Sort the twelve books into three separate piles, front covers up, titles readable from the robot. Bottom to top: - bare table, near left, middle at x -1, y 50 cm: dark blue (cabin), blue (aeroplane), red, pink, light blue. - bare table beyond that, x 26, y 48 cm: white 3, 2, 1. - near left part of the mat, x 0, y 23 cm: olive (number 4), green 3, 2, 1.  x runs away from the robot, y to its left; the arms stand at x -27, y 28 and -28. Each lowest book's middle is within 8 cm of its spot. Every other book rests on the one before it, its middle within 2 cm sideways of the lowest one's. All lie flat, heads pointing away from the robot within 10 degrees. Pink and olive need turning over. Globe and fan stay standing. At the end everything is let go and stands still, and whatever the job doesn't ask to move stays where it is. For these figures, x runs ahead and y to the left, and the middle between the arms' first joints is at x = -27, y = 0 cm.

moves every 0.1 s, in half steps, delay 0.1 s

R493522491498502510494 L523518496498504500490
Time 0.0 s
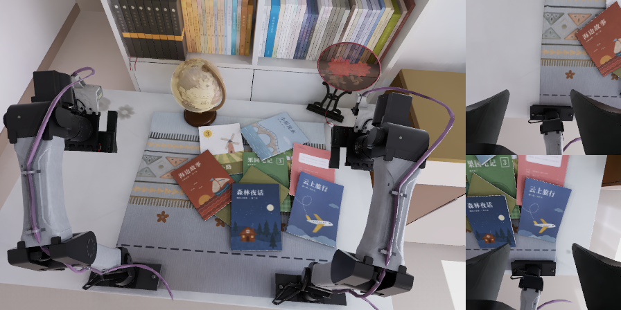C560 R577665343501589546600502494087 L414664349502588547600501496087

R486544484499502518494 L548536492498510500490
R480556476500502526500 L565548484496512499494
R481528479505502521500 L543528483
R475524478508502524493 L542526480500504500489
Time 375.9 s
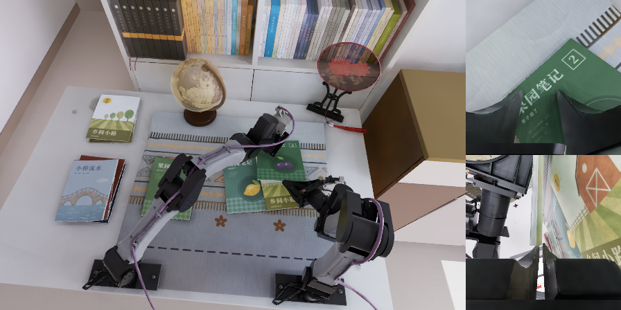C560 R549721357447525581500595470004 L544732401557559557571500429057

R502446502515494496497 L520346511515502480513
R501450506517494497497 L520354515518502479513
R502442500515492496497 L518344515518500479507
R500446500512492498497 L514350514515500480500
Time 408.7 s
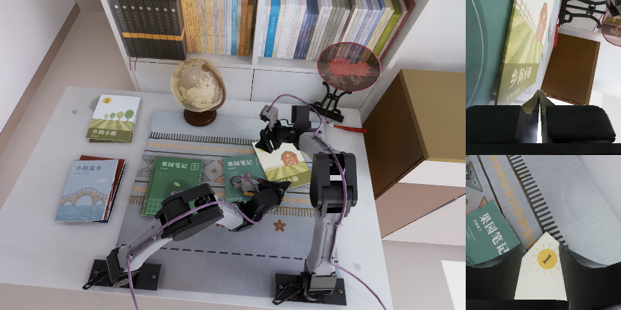C560 R526725400423552537548509588057 L553732361550528582509404527000

R501356516516502501513 L514346476510502486500
R503374519518502501507 L515370480511502484500
R504400515520502499500 L517394481509502483500
R503426509516502501500 L519418481507502485500
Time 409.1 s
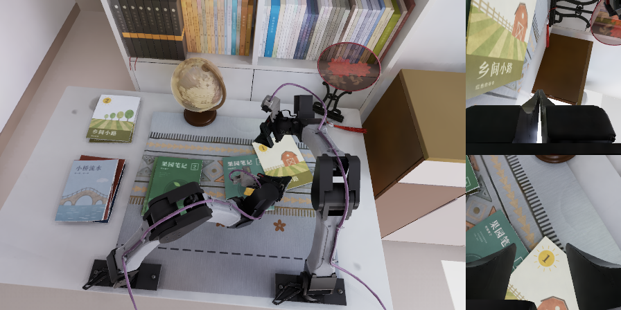C560 R526715402423552538548507588070 L552721361550527583508404526000

R503438505514502500500 L519424481507504485500
R503438505512502500500 L521420481507504481500
R503440505512502500500 L521418481507504481500
R503444505512502500500 L519424485507502483500
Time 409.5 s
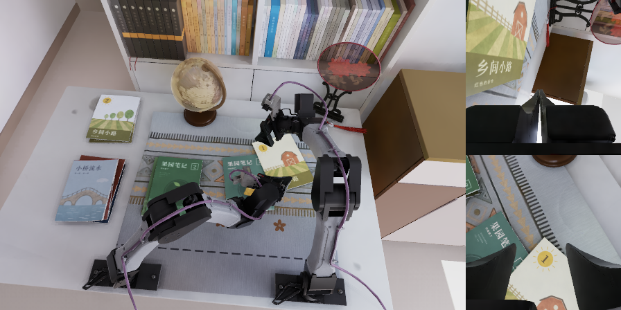C560 R526713402423551538548506588070 L553719359551526582508404525000

R503456507510502500500 L511444492506500487500
R503478507 L506470501503500492500
R501498504 L501492504
R502508500 L502498502
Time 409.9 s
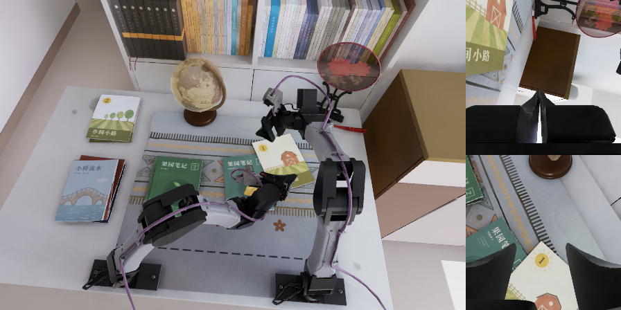C560 R526706403423549541548502588070 L554712358552521583503403523000

R502508500 L502498502
R500508500 L502498502
R500506500 L502498502
R500506500
R500506500 L504498501
R500506500 L504498501
R500506500 L504498501
R500506500 L504498501
R500506500 L504498499
R500506500
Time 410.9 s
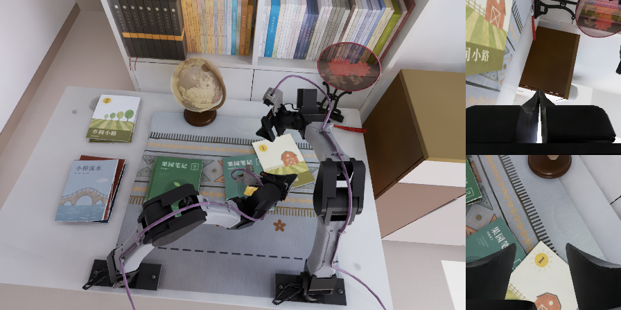C560 R526706403423549541548502587070 L554712358552521583503403523000

R500506500
R498506500
R498506500
R500506500
R520508487489512504500
R541508474478522511500
R555512458469530513500
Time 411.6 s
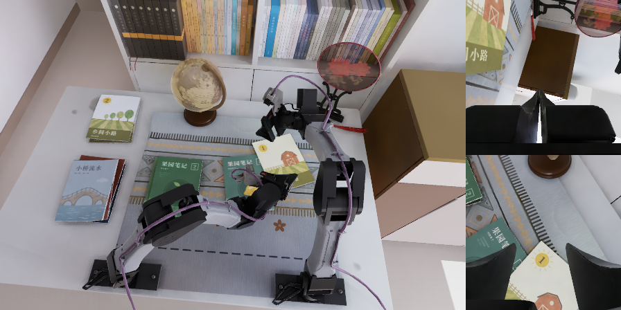C560 R527708402424550541551506586070 L554712358552520583502403523000

R569502452467536515500
R565488452469538517500
R557482451471538518500
R553488448468538519500
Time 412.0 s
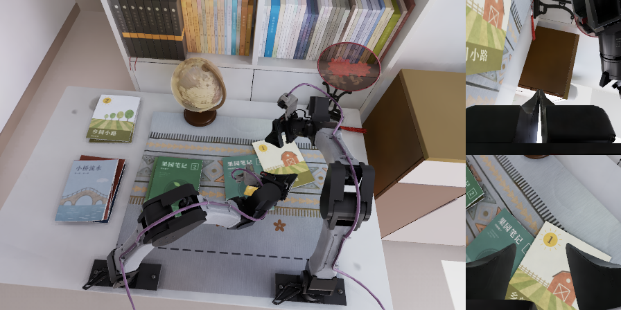C560 R538710396428552546565525572070 L554712358552520583502403523000

R551492448468538519500
R549496447468538519500 L500506514504504515500
R547496447470538519500 L501510529507508530500
R545496447470540519500 L500514536511514542500
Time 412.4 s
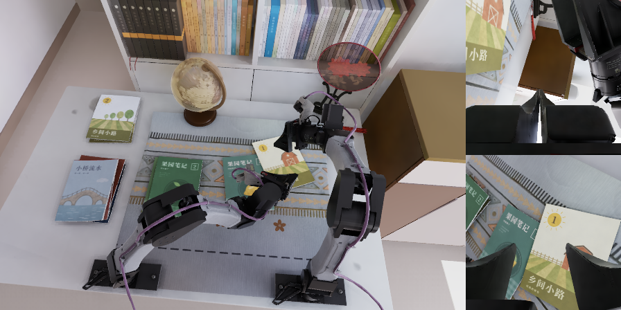C560 R546710388433554550574543553070 L556712358553523582507403522000

R543496446470540521500 L492514547515516547500
R541496448472540522495 L488518549516518551500
R539496448472540522495 L488518547518520552500
R537498447472540522500 L487520544518524552500
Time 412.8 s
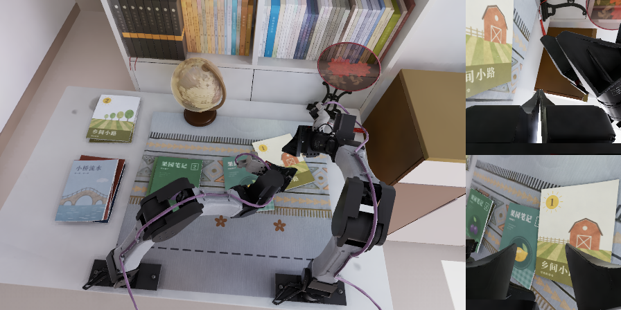C560 R553711381438555555577557529066 L555713366553530579530406515000

R535498447472540522500 L485524544518524554500
R533500447472540522500 L481530543518526554500
R531502448474540524500 L478532545518526554500
R529504448474540524500 L476540545516528553500
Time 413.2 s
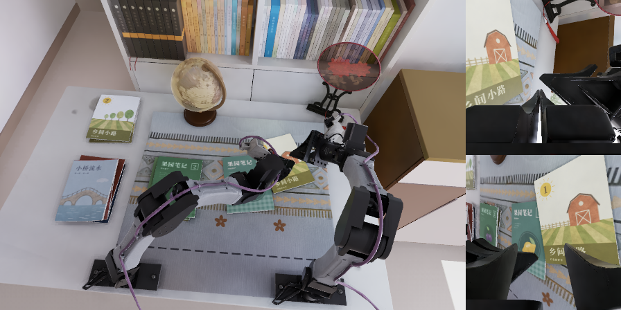C560 R559711374443557559573568505065 L553712372555536576552414503000

R527504448474540524500 L472546544515528555500
R525502449474542524500 L471550544515528555500
R523502449476542524500 L469548543516530553500
R522504451476542524500 L466546545516530553500
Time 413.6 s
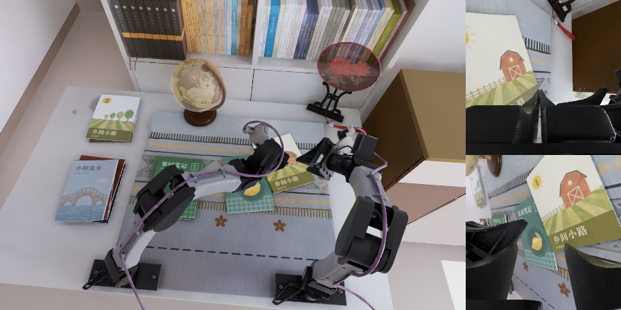C560 R563712367449559563563576481065 L550715379555543572570429489000

R522506451476542524500 L462546546516532553500
R520506453476542524500 L460544548516532551500
R518506452477542527500 L458546548516534551500
R518508452477542527495 L456546547516534551500
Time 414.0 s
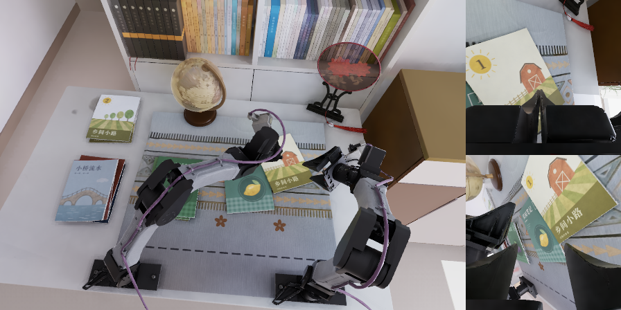C560 R567712361455560566546579460065 L545717386554550568581448474000

R516510452477542527495 L456546545516536549500
R510508465483530519500 L454544545516536549500
R502508476490518511500 L450544546514536549500
R499508484495508505500 L452544545513536547500
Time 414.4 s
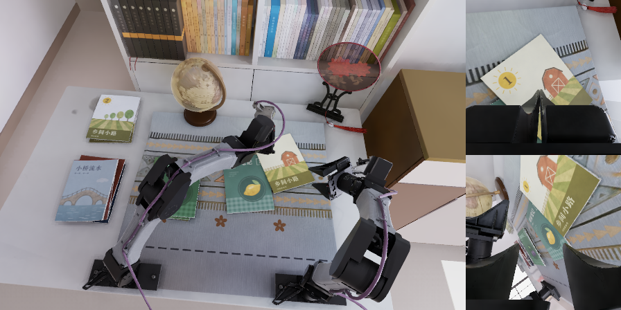C560 R570712357459561568530579447061 L538719392553557563585469457000

R499508484496504501500 L455542541512534540500
R500506486 L462540534511530534500
R500506486 L472538522506520525500
R500506488 L475538518504518523500
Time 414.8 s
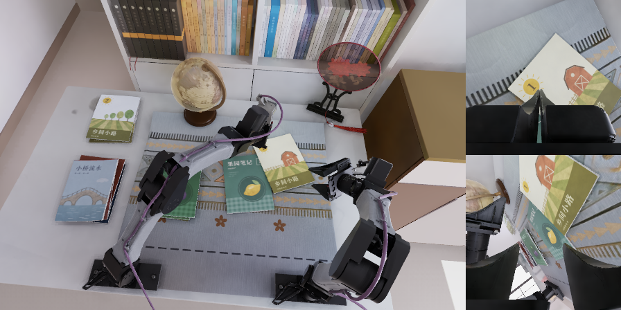C560 R570713356460562568529579446061 L533720398552561560582485445000

R499506492 L475538516503516521500
R499504496 L473538518503514519500
L470538521501512518500
L472538520501512518500
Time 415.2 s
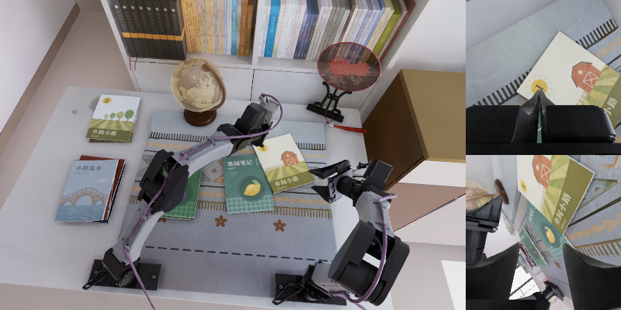C560 R570713355460562568529578445061 L531721400552562558579492439000

L475538518501512518500
L475538516499510516500
L480538513498508514500
L482536509496504512500
